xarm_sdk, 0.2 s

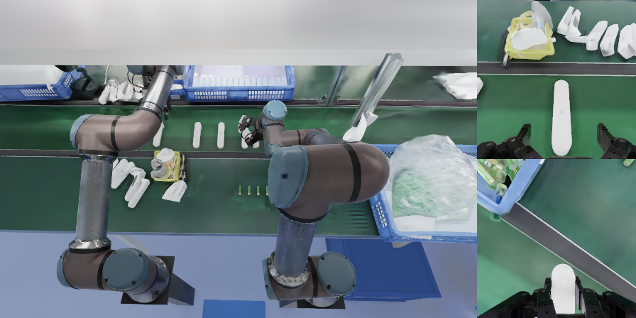R 568 -81 88, 28 20 -94, -59 80 0, 31. L 710 399 69, -53 0 -85, 0 100 0, 88. Camera -127 -37 1010, 54 2 -84, 2 -100 -1
right.set_servo_cartesian([567.8, -81.5, 88.4, 180.0, 20.1, -143.5])
right.set_gripper_position(304)
left.set_servo_cartesian([710.2, 398.7, 69.0, -179.9, -32.2, -180.0])
left.set_gripper_position(849)

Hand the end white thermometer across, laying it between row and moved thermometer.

right.set_servo_cartesian([522.6, 24.7, 95.1, 180.0, 20.1, -129.7])
right.set_gripper_position(0)
left.set_servo_cartesian([710.2, 398.6, 69.0, -179.9, -32.3, -180.0])
left.set_gripper_position(846)
